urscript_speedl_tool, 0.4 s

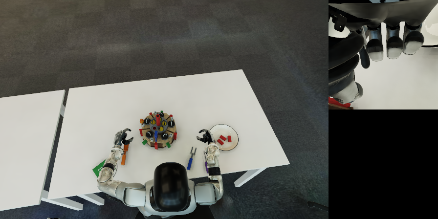R 187 1039 507, -75 53 40, -51 -9 -85, 30, tips -13 -75 136, -14 -118 134, 2 -82 86, 16 -84 82, 28 -86 76. L -223 1029 508, 79 42 46, -32 -35 88, 37, tips 14 72 137, 12 123 135, 17 82 84, 30 83 78, 44 87 71. Camera 1121, -2 83 56, 100 2 0

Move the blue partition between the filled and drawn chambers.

speedl(in_tool([0.000, 0.000, 0.000, 0.00, 0.00, 0.00]), a=5) # right
rq_move(144) # right
set_thumb([0.000, 0.000, 0.000]) # right
set_index([0.000, 0.000, 0.000]) # right
set_middle([0.000, 0.000, 0.000]) # right
set_ring([0.000, 0.000, 0.000]) # right
set_little([0.000, 0.000, 0.000]) # right
speedl(in_tool([-0.053, -0.023, -0.007, 0.31, 0.17, 0.61]), a=5) # left
rq_move(138) # left
set_thumb([0.000, 0.000, 0.000]) # left
set_index([0.000, 0.000, 0.000]) # left
set_middle([0.000, 0.000, 0.000]) # left
set_ring([0.000, 0.000, 0.000]) # left
set_little([0.000, 0.000, 0.000]) # left
